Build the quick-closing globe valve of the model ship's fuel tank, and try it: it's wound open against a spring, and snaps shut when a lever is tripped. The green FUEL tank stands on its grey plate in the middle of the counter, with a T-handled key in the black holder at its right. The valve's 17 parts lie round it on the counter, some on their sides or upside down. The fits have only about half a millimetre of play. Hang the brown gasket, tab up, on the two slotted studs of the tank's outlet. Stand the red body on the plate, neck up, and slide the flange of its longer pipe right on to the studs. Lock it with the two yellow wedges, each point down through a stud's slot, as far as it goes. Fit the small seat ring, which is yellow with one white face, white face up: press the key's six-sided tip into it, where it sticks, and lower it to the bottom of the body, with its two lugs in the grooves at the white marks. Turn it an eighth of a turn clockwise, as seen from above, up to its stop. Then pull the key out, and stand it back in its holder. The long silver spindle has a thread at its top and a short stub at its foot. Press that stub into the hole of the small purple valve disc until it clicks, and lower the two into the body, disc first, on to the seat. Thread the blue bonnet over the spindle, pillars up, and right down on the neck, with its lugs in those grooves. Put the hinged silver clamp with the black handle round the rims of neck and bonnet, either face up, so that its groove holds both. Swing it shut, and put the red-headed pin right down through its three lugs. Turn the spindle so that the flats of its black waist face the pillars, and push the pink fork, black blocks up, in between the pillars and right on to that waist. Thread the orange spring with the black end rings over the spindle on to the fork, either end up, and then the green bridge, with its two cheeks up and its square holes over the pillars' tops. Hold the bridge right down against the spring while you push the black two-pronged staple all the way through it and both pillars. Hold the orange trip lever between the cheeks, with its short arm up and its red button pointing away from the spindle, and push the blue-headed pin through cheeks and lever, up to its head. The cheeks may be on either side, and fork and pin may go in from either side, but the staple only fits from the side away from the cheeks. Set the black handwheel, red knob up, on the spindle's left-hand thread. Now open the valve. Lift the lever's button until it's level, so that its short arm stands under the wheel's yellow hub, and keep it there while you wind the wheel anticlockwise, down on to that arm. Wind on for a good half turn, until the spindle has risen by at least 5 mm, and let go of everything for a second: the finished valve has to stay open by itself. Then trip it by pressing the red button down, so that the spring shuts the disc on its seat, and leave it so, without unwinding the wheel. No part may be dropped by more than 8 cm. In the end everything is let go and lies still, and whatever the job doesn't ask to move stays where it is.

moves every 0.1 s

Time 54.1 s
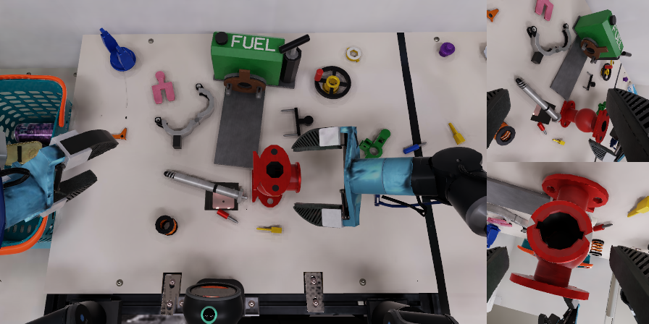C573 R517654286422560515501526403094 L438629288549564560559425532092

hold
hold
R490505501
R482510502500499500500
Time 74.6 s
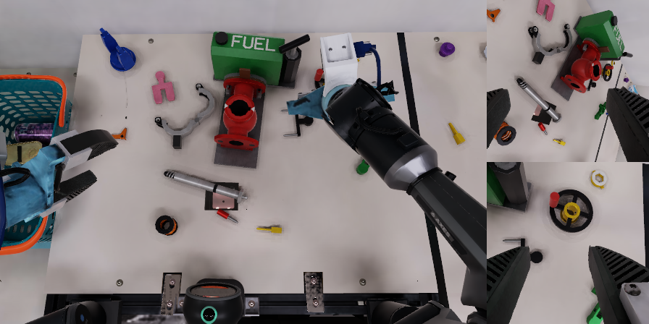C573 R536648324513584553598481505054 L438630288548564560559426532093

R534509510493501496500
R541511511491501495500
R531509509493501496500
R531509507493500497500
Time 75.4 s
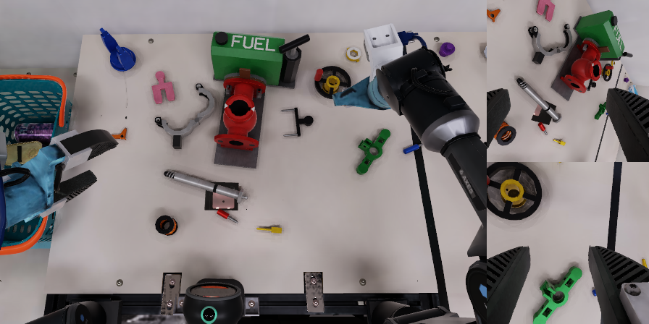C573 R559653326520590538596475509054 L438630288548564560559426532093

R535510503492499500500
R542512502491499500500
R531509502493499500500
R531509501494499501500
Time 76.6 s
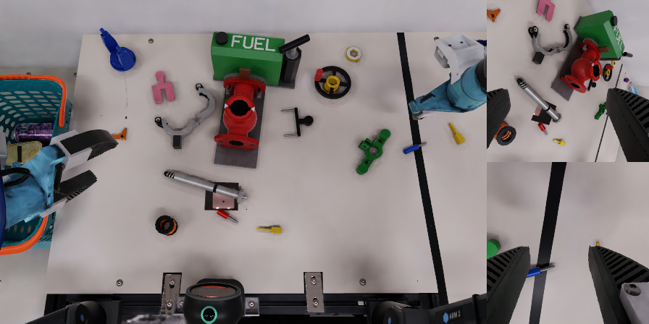C573 R592661321511598517597485520054 L438630288548564560559426532093

R532508493497496506500
R535508493498496506500
R532508493498497505500
R526507495499497504500
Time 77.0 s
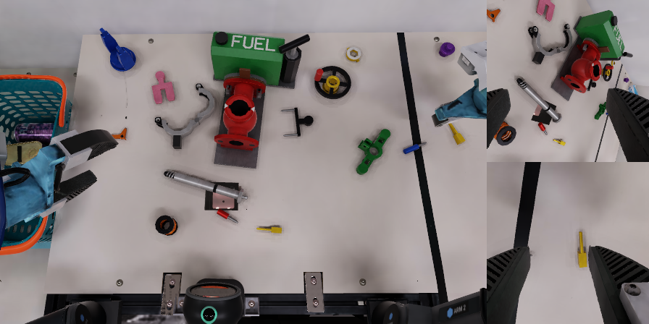C573 R602663318505599514597492525054 L438630288548564560559426532093

R521505496500498504500
R517504497500498504500
R515504498500499503500
R513504499
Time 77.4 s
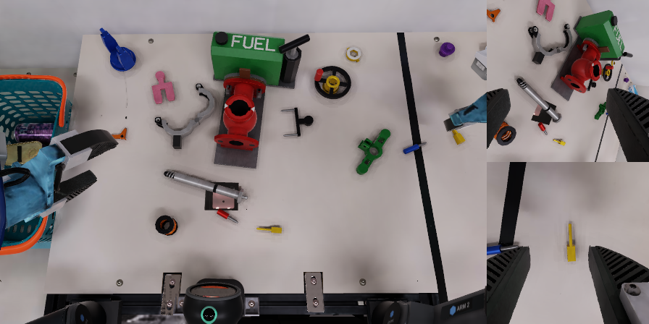C573 R606663316501599514596495527054 L438630288548564560559426532093

R512504499500499502500
R511504499
R511503499501500503500
R511503500
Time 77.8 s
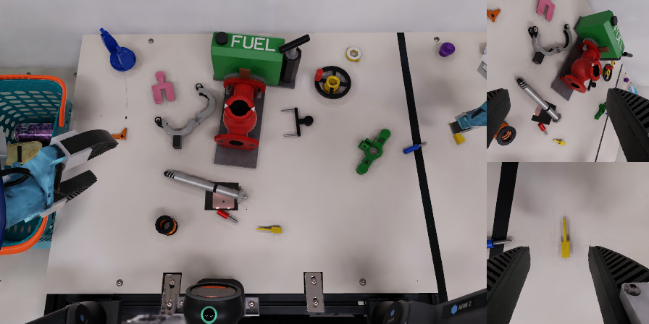C573 R609664315499599514596497528054 L438630288548564560559426532093

R509503501
R506503502
R504503502
R504502503
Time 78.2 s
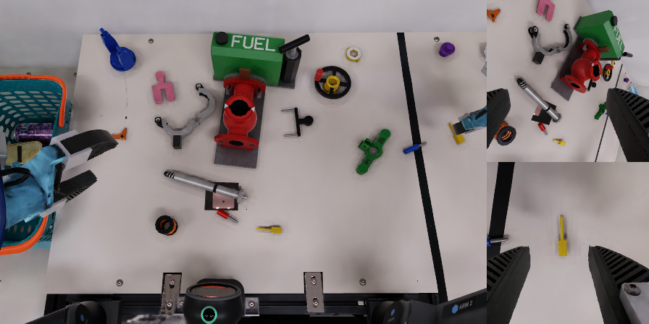C573 R610664315498599514596498528054 L438630288548564560559426532093

R504502503
R503502502
R502501501
hold
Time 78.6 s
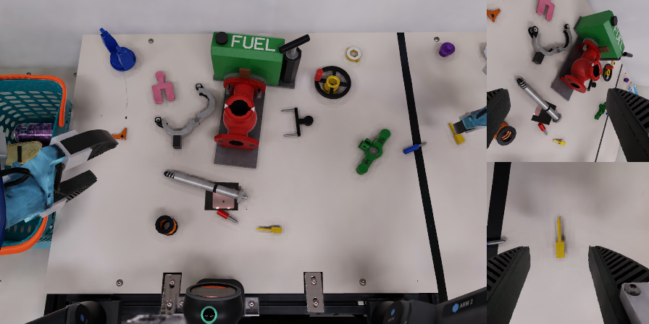C573 R611665315498599515596498528054 L438630288548564560559426532093

hold
hold
hold
hold
R498510503500498500476
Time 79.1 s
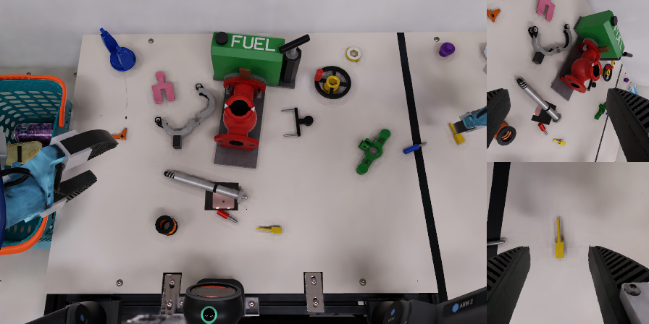C573 R611665315498599515596498528048 L438630288548564560559426532093

R497519505501497501476
R497518505501498501487
R496520505502498501500
R497519504
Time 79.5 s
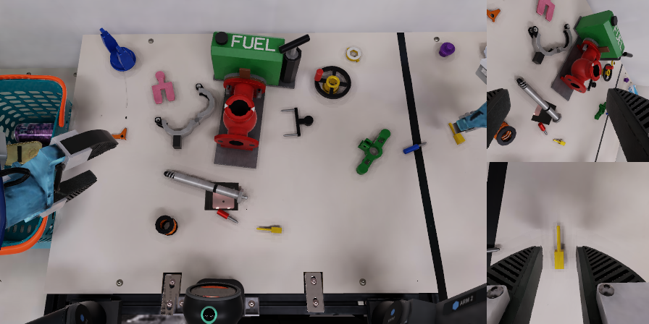C573 R610670317496599516595499530030 L438630288548564560559426532093

R497519504
R497515503
R497513502
R497512502
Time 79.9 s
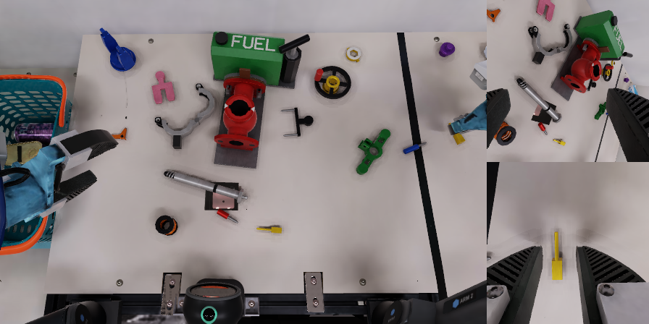C573 R611674318496599517595499530030 L438630288548564560559426532093

R496513502501499500500
R496512501
R495512501
R496511502
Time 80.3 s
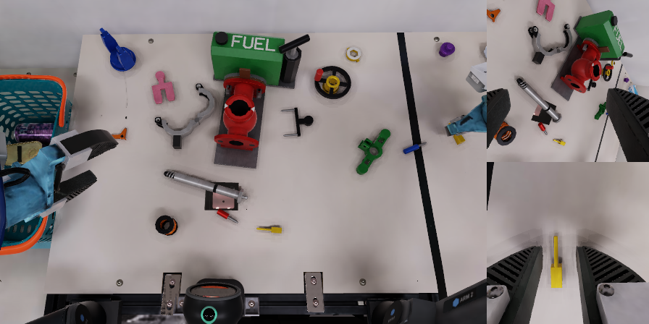C573 R610677318496598517595499530030 L438630288548564560559426532093

R496510502
R496507501
R496505500
R496504500
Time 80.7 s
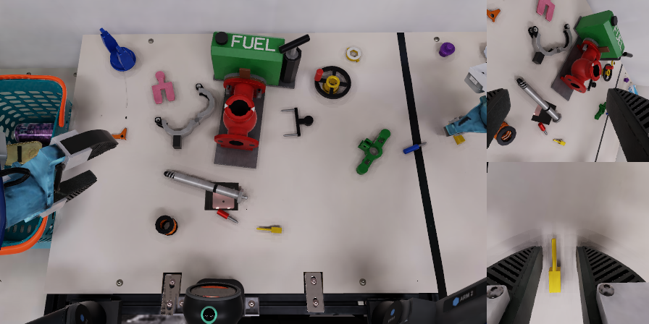C573 R611678319496598518595499530030 L438630288548564560559426532093

R496504500
R496504500
R497503499
R497502500
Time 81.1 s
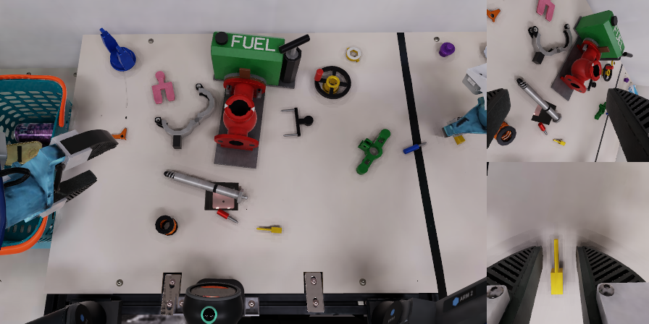C573 R610679318496598517595499530030 L438630288548564560559426532093

hold
hold
hold
R499500500500500500470
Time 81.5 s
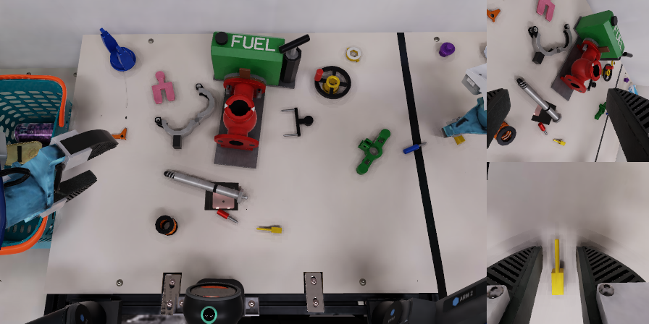C573 R610679318496598517595499530023 L438630288548564560559426533093

R500500500500500500470
R501500500500500500485
hold
hold
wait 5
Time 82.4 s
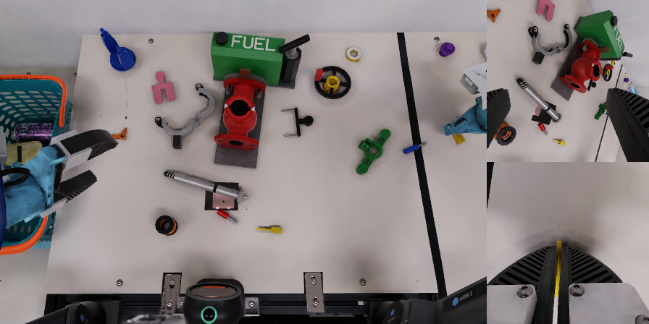C573 R609679319496598517595499531003 L438630288548564560559426533093

L497509502502498506460
L493519505504496511460
L490523508506495515460
L489521510509495517466
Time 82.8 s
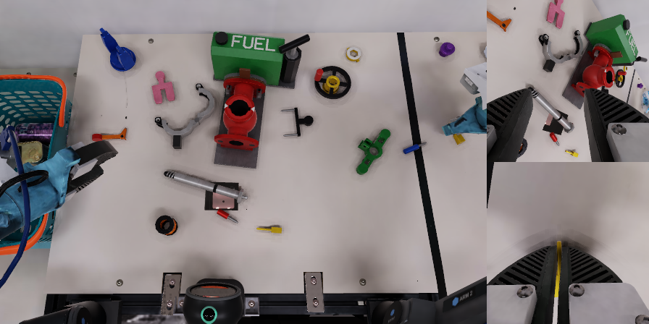C573 R609679319496598517595499531003 L437636290540567562566432532042

L492511511513496516479
L494505511516497514491
L499497511518499512500
L502493510518501510500
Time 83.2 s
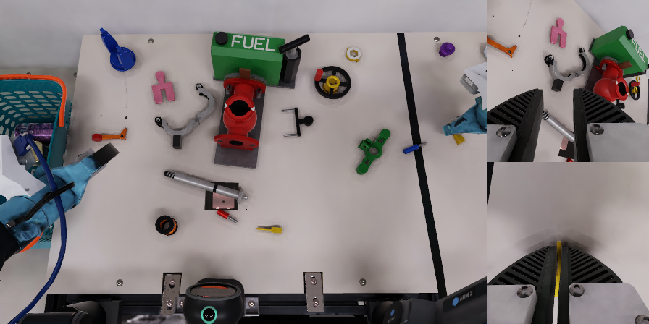C573 R609679319496598517595499531003 L437638294529562573576439522027

L506488509519503509500
L509486508519504508500
R500490500 L502487508518502510500
R500481499 L494489509517499511500
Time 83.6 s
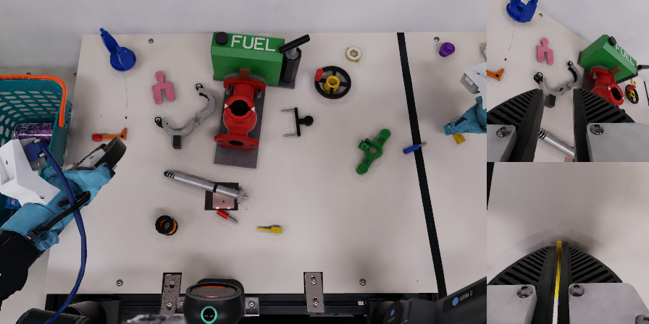C573 R609678319495598517595499531003 L439635297527550582582444507027

R499467498501500499498 L497486509518500511500
R499456496503501498498 L504483509519503511500
R500460497503501498498 L506484506515504507500
R487469500503505500498 L511485503513507506500
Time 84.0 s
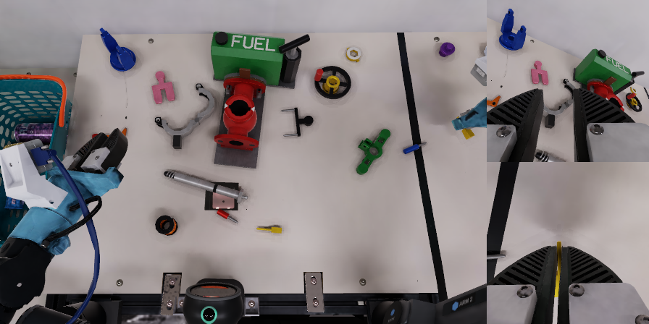C573 R608669318495598519595499531003 L441631299525538589588452496027

R474478502503509503498 L517488501511509505500
R463482503503511505498 L522489500511512504500
R453487504502512507498 L521491500511512505500
R451491505501513509498 L520492499510511505500
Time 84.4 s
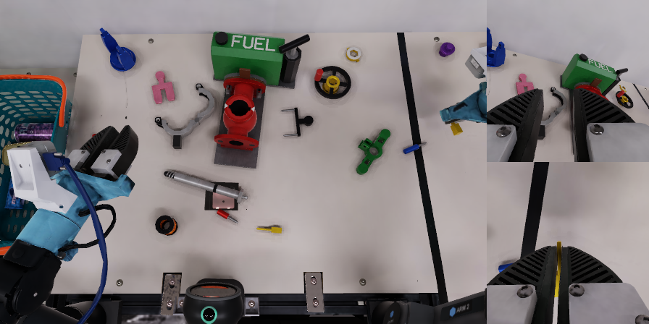C573 R598664319493598520598503520003 L447627300533529590589459481027

R453493505501514509498 L519494499509511505500
R454494503501515509498 L518496499509510506500
R453494501501516509498 L517496500509509507500
R455494501500515509498 L516497500509508507500
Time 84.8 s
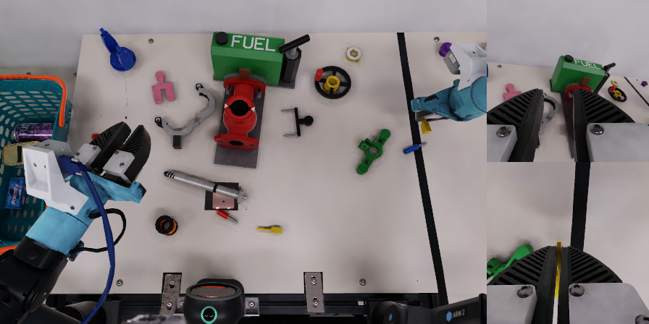C573 R583664320486597521599513504003 L452626300540524589589468468027

R455494500499515509498 L516498500509508508500
R455494498499515509498 L517499499509509509500
R458494497499514509498 L516500499508508508500
R457494495498515509498 L517502498508509509500
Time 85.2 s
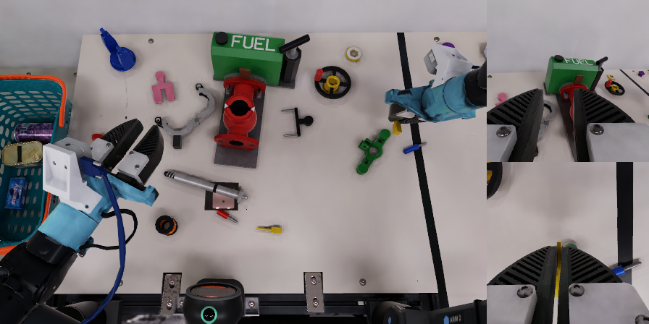C573 R570663319480596520597522488003 L457626301545521587589478459027

R456495494497515509498 L518503498508510509500
R460495493498514508498 L517502497507510508500
R459496491497514509498 L518505497507510509500
R458496489496515509498 L518507497507510509500
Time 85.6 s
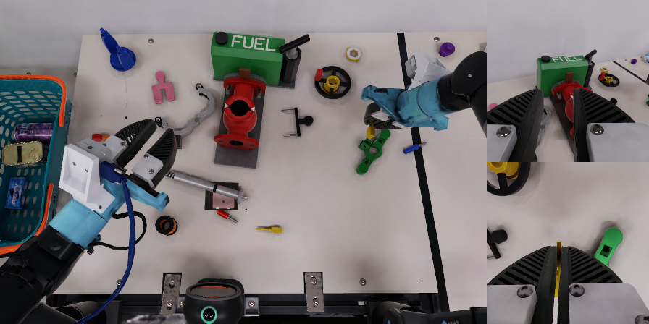C573 R557663317475595518591529472003 L462628301552520583585490449027

R463495490496514508498 L516506497506509508500
R461495488495514508498 L518508495505511508500
R460496486495515509498 L520510493505512509500
R465496487495513508498 L518509494505511508500
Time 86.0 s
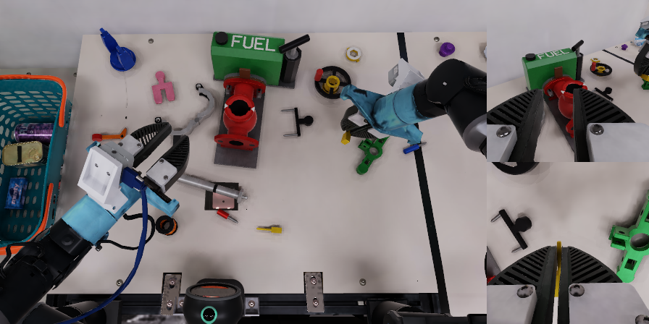C573 R545663313470594516583534456004 L468632299559523577579501439027

R464496484494514508498 L518509493505512507500
R462496482493515508498 L520510492505513507500
R468496484494513507498 L518509492504512506500
R467497481493514507498 L518510491504512506500
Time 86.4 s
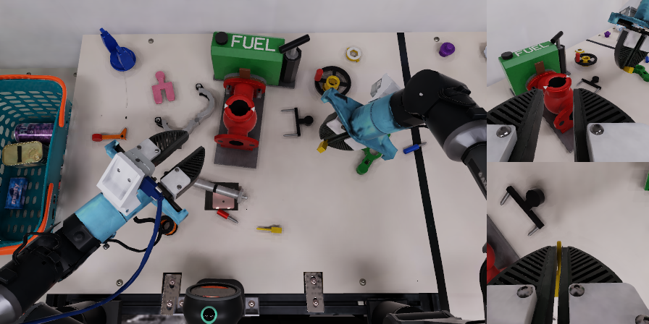C573 R534663308465593513573536442004 L474636297567526569570508429027

R465497479492514507498 L518511489503513505500
R471497482493513506498 L516508491503512504500
R469497479492514507498 L516510488503513504500
R468497475491515507498 L518512485503515504500
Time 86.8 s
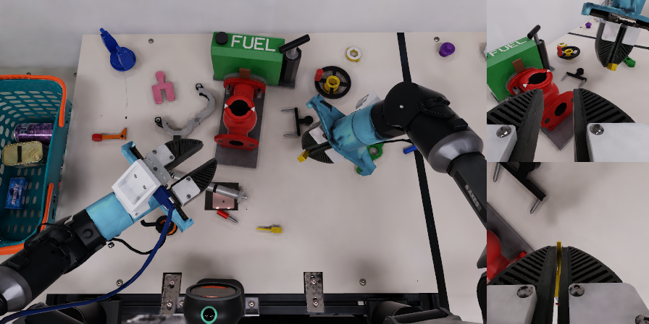C573 R525663302461591509562534429004 L479641293575529560559513420027

R474497479492512506498 L514509487502512503500
R473497477491513506498 L515510484501513503500
R471497473490514506498 L516512482501515503500
R477497478492512504498 L513509485501512502500
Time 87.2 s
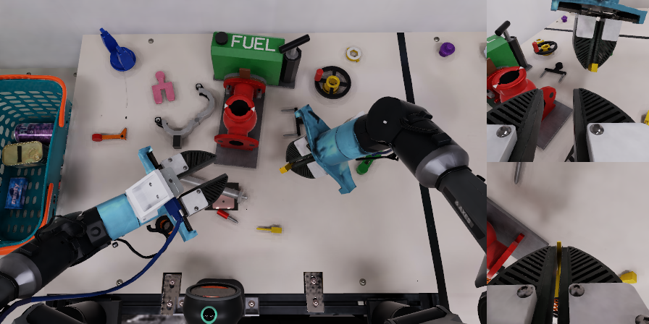C573 R516663295457590505549528417004 L484646288581533548545516412027

R477498476491512504498 L511510483500512502500
R479498477491512504498 L510509483500512501500
R481498477491512504498 L510510483500512501500
R486498483493509503498 L507506487500509500500
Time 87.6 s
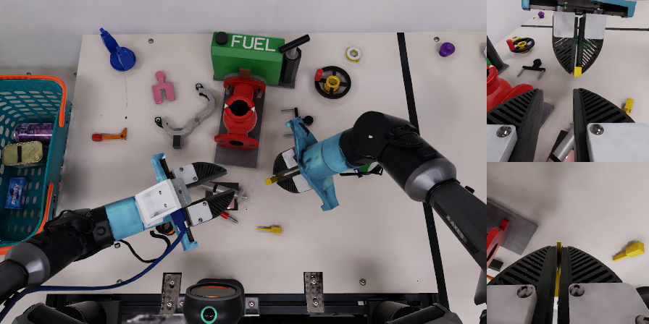C573 R510663289454589502538522410004 L487650283586535538535515408027

R489497485495507502498 L505503489500507500500
R490498486496506502498 L504502490500507500500
R490498486496506502498 L504502491500506500500
R491498487496506502498 L503502492499506499500
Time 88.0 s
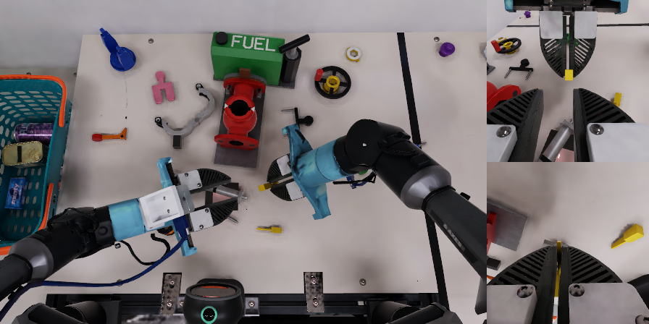C573 R507663285453588500532517407004 L489652280588536531527516405027

R492498488496505502498 L503502493499505499500
R493498489496505501498 L503501493499504499500
R494498489497504501498 L503501493499504499500
R494498489497504501498 L502501493499504499500
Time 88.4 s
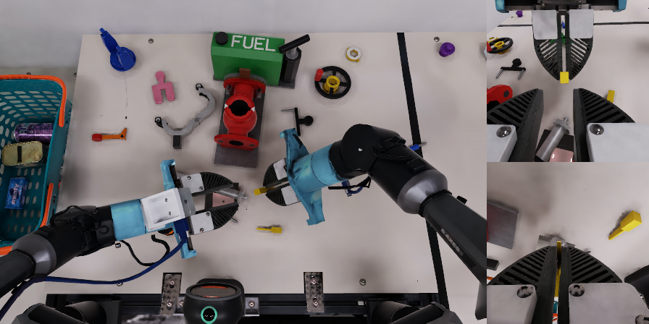C573 R505663282452588498527513405004 L489653278589537527523514404027

R495498491498503501498 L502500494500503499500
R497498493 L501499496
R498498495 L501498498
R499498496 L500498499
